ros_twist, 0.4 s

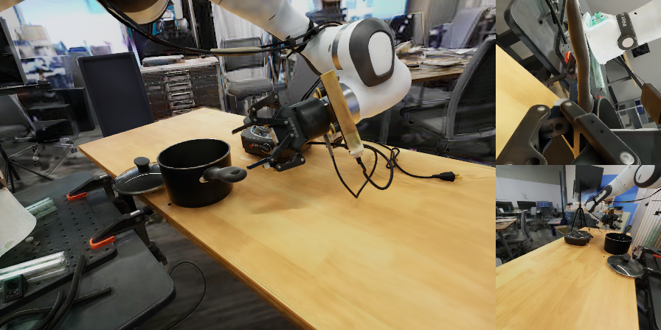R 406 -205 145, -93 32 -21, -3 49 87, 66. Camera 148 -569 337, 53 72 -45, 78 -62 -9

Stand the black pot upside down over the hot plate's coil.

twist: {linear: {x: -0.014, y: 0.003, z: -0.035}, angular: {x: 0.07, y: 0.01, z: 0.10}}
gripper: {position: 0.066}
